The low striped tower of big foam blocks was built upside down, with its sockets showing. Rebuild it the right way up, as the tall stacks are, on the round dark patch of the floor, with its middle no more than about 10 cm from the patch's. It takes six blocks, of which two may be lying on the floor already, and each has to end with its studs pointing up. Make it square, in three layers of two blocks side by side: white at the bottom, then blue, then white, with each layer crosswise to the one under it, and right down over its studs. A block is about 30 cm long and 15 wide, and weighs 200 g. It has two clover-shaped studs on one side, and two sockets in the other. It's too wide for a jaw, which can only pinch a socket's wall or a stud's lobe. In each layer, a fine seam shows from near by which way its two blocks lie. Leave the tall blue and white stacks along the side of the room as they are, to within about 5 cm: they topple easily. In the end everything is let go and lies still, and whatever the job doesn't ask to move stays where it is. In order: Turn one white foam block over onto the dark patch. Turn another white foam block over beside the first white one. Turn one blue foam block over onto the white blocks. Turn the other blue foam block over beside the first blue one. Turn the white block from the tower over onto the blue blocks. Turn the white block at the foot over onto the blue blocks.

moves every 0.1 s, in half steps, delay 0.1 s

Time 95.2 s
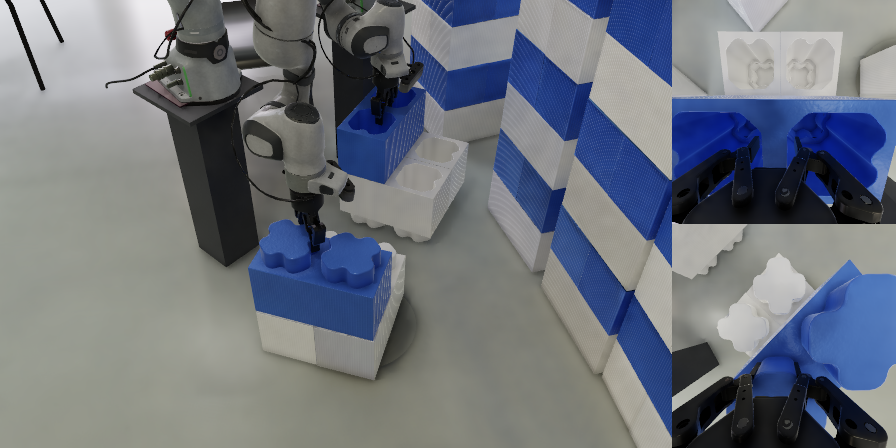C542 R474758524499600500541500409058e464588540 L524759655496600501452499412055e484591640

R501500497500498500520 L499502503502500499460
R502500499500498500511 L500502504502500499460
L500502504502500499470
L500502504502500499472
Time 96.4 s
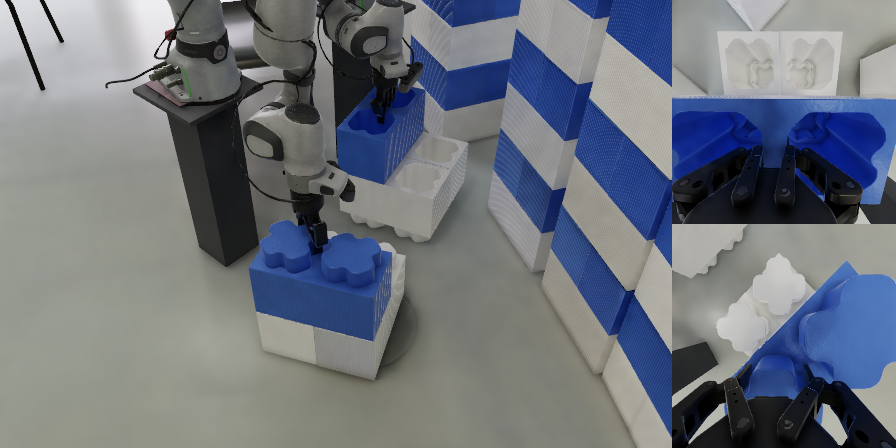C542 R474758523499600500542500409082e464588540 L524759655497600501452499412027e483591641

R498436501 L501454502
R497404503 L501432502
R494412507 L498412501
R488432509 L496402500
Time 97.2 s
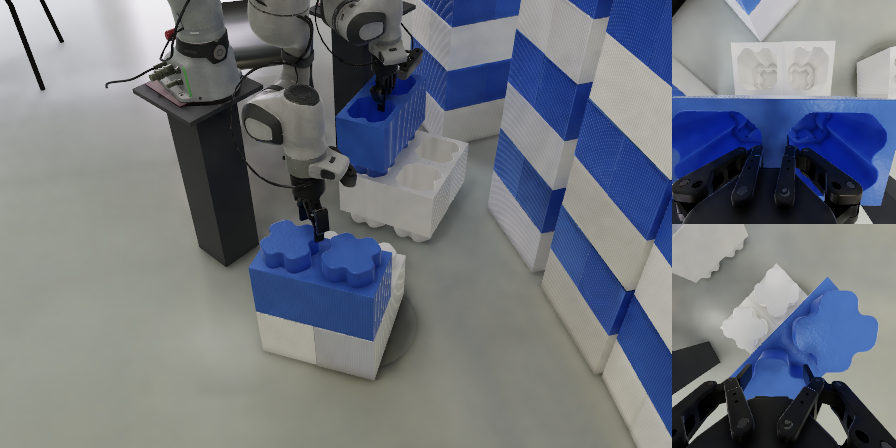C542 R475748523500600498542499409082e462578543 L524748655499600503451502413027e485580644

R491486506 L501442497
R497488503 L501446497
R501490502 L500448496495498504490
R503496503 L500450496495498504490
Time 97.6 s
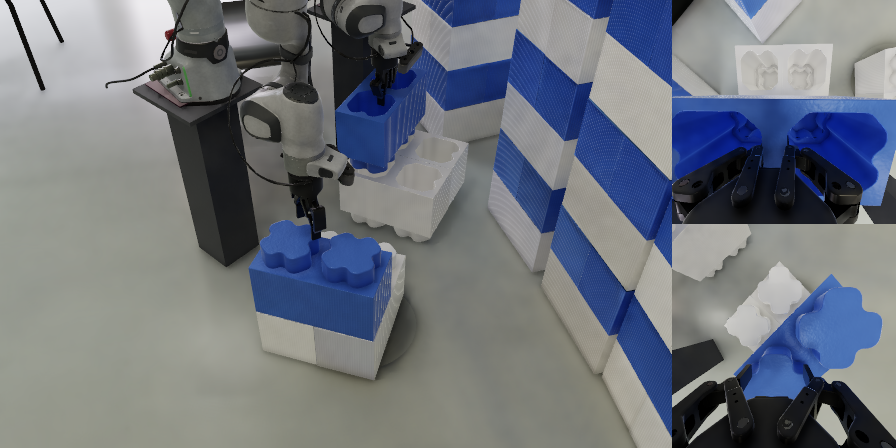C542 R473746523498600499542500409082e461577543 L524744656499600503451502413027e486576646

R503500503 L500450496495498504490
R503502501 L500452496
R503504501 L499458496
R502504499 L499464496
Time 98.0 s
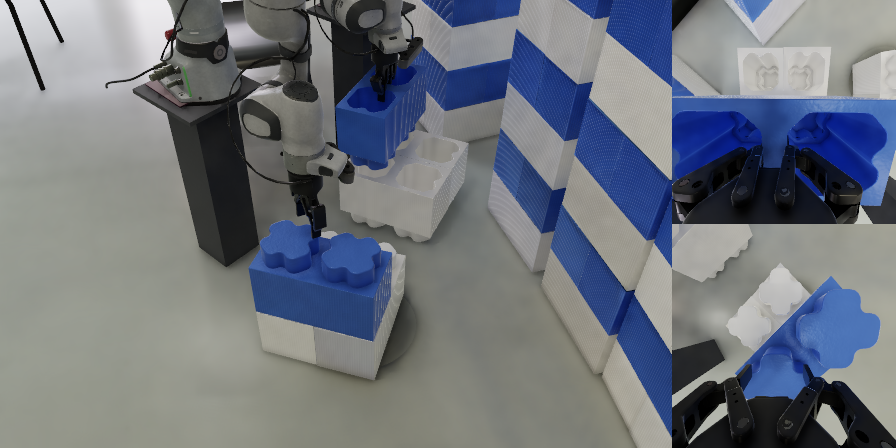C542 R474746524499600500542500409082e460576543 L524741656499600502452502412027e487572647

R500504500 L500468496
R500504500 L500472496
R500504500 L500472496
R499504498 L500476494
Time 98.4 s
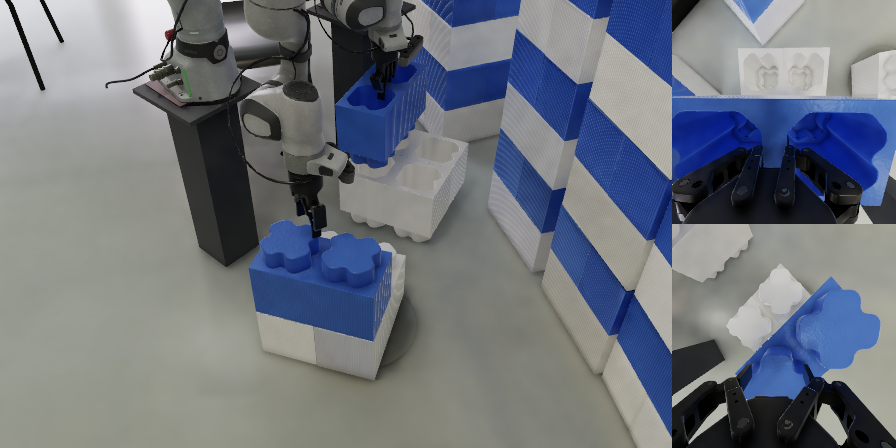C542 R474746524499600500542501409082e460576543 L524739656499600502452501413027e488571648

R499504498 L496482495
R499504498 L496488495
R500504500 L497496497
hold
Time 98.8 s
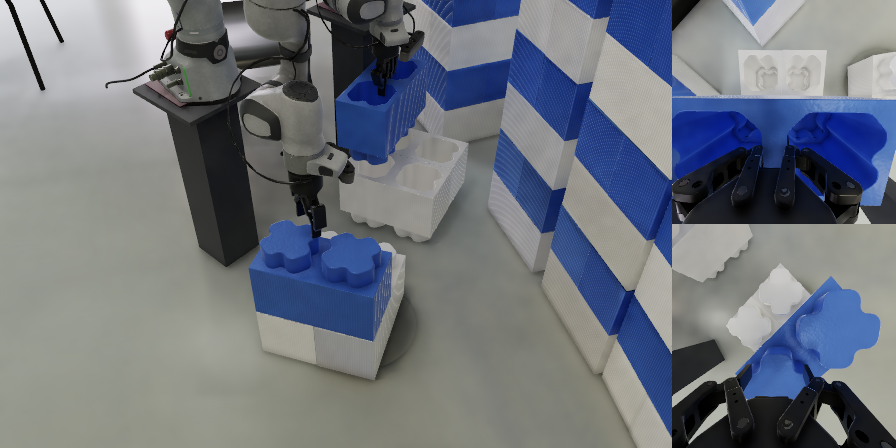C542 R474746524499600500542501409082e460576543 L524736655497600501452499412027e490567649

L500506500
L500508500
L500508500
L500508500
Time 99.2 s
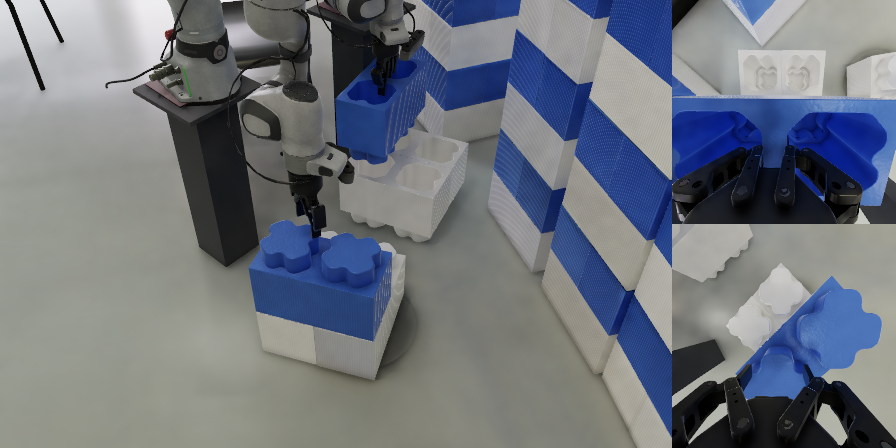C542 R473746524499600500542501409082e460576543 L524735655497600501452499412027e490566650

R503502497 L501508502
R503502497 L501508502
R503500497 L503506501
R503500497 L503506501
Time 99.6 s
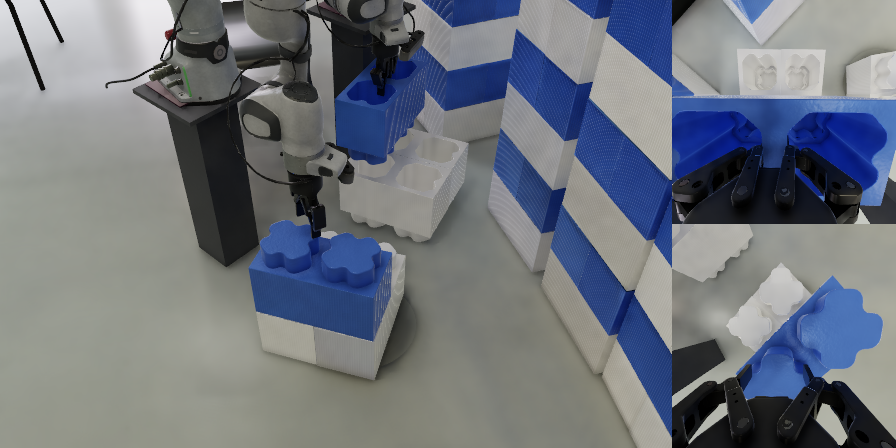C542 R473746524499600500542501409082e460576543 L524736655497600500452499412027e490567649

L502504499
L501504497
L500502496
hold
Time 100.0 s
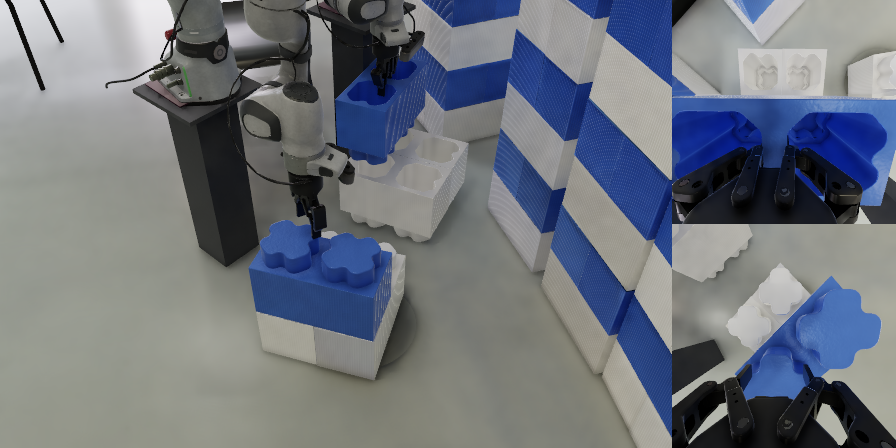C542 R474746524499600500542501409082e460576543 L524736655497600501452499412027e490567649

hold
hold
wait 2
R503480512513504495500 L498468490487500512490
R505458524525508492500 L498438479474498521490
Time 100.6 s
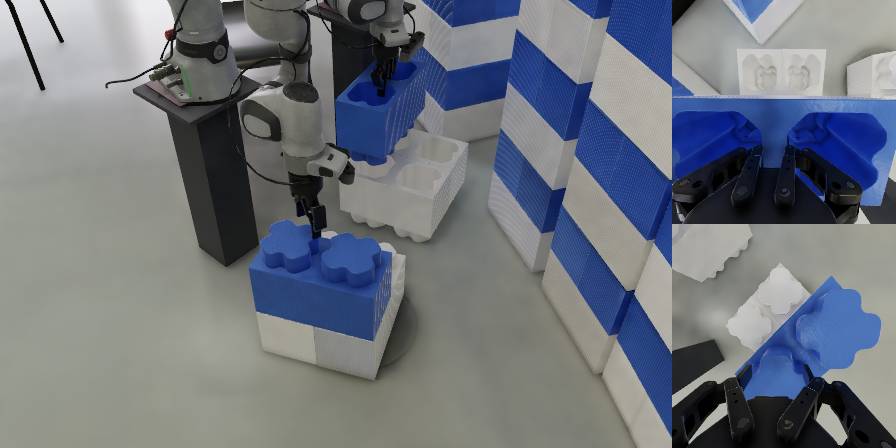C542 R474746524499600500542501409082e458576542 L524736655496600500452499412027e490567649

R507442534536512488500 L497416465463498530490
R506426530540514486500 L490400454456498535490
R506422530539512484500 L481400441451498539490
R507426540539510484500 L477406432450498542490
